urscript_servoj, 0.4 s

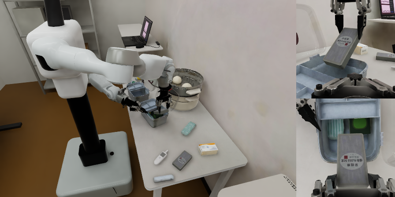R joints 33 49 -84 86 15 -27 -67, 517 -194 154, 2 -2 -100, 95 30 1, 57. L joints 60 -69 22 -93 -13 0 -11, 424 -126 98, 74 -64 -20, -65 -76 0, 0. Camera 268 -931 822, 16 79 -59, 98 -20 0
servoj([0.5729, 0.8630, -1.4734, 1.4970, 0.2539, -0.4796, -1.1678]) # right
rq_move(94) # right
servoj([1.0417, -1.2058, 0.3790, -1.6219, -0.2211, 0.0084, -0.1889]) # left
rq_move(255) # left

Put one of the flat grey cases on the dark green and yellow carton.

servoj([0.4911, 0.8789, -1.4687, 1.4758, 0.3216, -0.4462, -1.0626]) # right
rq_move(130) # right
rq_move(254) # left
